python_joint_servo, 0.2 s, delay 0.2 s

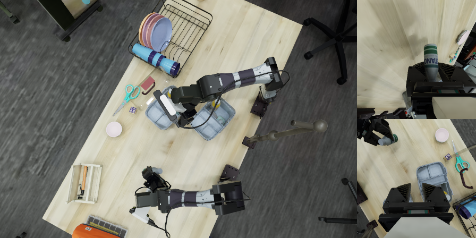R joints 39 107 106 -56 -11 -17, 350 88 211, 28 49 -83, 87 -50 0, 36. L joints 32 94 60 -41 31 -45, 339 344 79, 47 -31 -83, 81 -21 54, 39. Camera 239 257 1244, 9 -16 -98, -90 -45 -1
right.servo_j([0.688, 1.874, 1.842, -0.976, -0.195, -0.305])
right.gripper.move(0.036)
left.servo_j([0.559, 1.640, 1.055, -0.715, 0.539, -0.777])
left.gripper.move(0.039)

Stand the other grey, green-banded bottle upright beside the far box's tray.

right.gripper.move(0.035)
left.servo_j([0.338, 1.772, 1.242, -0.982, 0.666, -1.417])
left.gripper.move(0.000)
